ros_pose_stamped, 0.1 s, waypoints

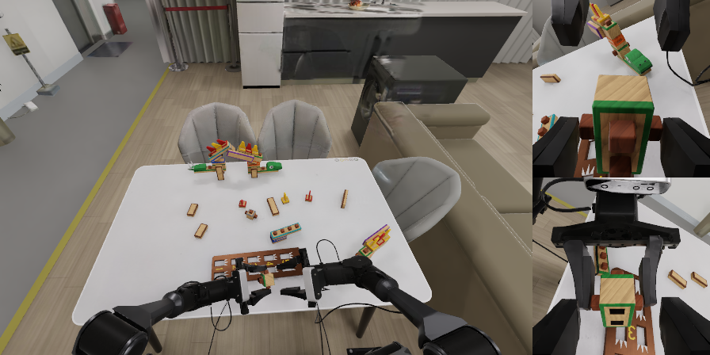R 197 -40 200, 10 92 -38, 87 10 48, 51. L 216 14 151, 27 -91 -30, -87 -10 -48, 54. Camera -68 23 907, 69 -3 -72, -5 -100 0
right_pose: {position: {x: 0.1968, y: -0.0399, z: 0.2003}, orientation: {x: -0.444, y: -0.700, z: -0.501, w: 0.249}}
right_gripper: {position: 0.0513}
left_pose: {position: {x: 0.2160, y: 0.0143, z: 0.1510}, orientation: {x: 0.499, y: -0.634, z: 0.549, w: 0.218}}
left_gripper: {position: 0.0535}

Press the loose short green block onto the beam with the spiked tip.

right_pose: {position: {x: 0.2163, y: -0.0508, z: 0.2103}, orientation: {x: -0.464, y: -0.682, z: -0.523, w: 0.217}}
right_gripper: {position: 0.0516}
left_pose: {position: {x: 0.2269, y: 0.0338, z: 0.1510}, orientation: {x: 0.520, y: -0.637, z: 0.540, w: 0.179}}
left_gripper: {position: 0.0120}
